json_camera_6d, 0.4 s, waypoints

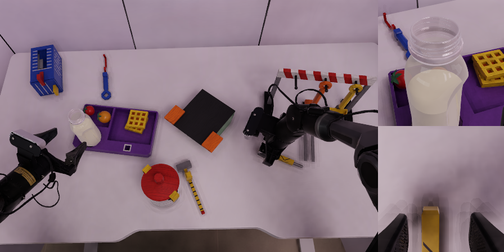R 207 55 886, -16 33 93, 43 -82 37, 40. L -299 35 808, 41 -56 72, 90 38 -21, 82. Camera 850, -3 -44 -90
{"right": {"position": [0.207, 0.055, 0.886], "rotation": [-0.886, -0.464, 0.011, 0.434, -0.821, 0.371], "gripper": 0.040}, "left": {"position": [-0.299, 0.035, 0.808], "rotation": [0.154, -0.738, -0.657, 0.901, 0.378, -0.214], "gripper": 0.082}}

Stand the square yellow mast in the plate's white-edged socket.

{"right": {"position": [0.207, 0.064, 0.894], "rotation": [-0.886, -0.463, 0.025, 0.436, -0.813, 0.385], "gripper": 0.035}, "left": {"position": [-0.299, 0.035, 0.808], "rotation": [0.153, -0.739, -0.656, 0.901, 0.378, -0.215], "gripper": 0.082}}
